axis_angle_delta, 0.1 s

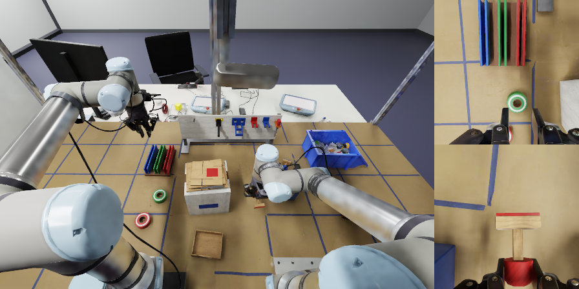R 363 -196 112, 0 -4 -100, -12 99 -4, 31. L 528 309 350, 0 0 -100, 0 -100 0, 26. Camera -70 -12 926, 68 1 -73, 0 -100 0

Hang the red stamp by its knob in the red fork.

right position: 10.3 -0.7 5.1; rotation: 0.08 -0.99 -0.06 23.0; gripper: 0.0
left position: 0.0 0.0 0.0; gripper: 2.6
